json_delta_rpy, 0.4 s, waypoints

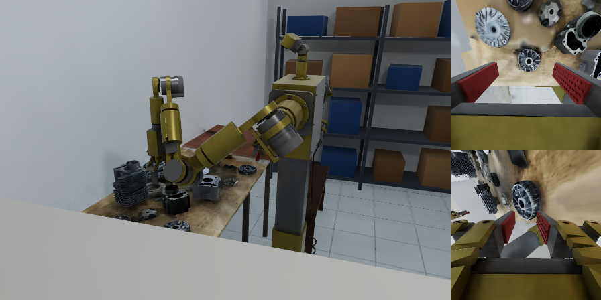R 281 -338 76, 6 82 -57, -35 -52 -78, 36. L 413 430 243, 0 -1 -100, 1 -100 1, 83. Camera -236 1391 773, 36 -87 -34, -93 -38 0

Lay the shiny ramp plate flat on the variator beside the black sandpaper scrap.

{"right": {"position": {"x": 4.7, "y": -1.4, "z": 15.8}, "rotation": {"roll": -2.4, "pitch": 4.6, "yaw": 2.9}, "grip": 0.44}, "left": {"position": {"x": 0.1, "y": -0.2, "z": 0.0}, "rotation": {"roll": 0.0, "pitch": 0.1, "yaw": 0.0}}}
